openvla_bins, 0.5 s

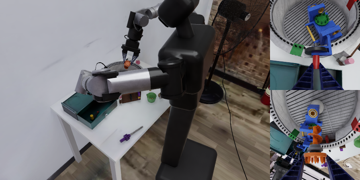R -48 -181 1352, -27 85 44, 96 23 14, 45. L -178 -9 1326, 33 8 94, 88 34 -33, 14. Camera 1044, 1 -72 -70

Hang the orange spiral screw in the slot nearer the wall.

132 171 121 61 145 104 0 128 128 128 128 128 128 0
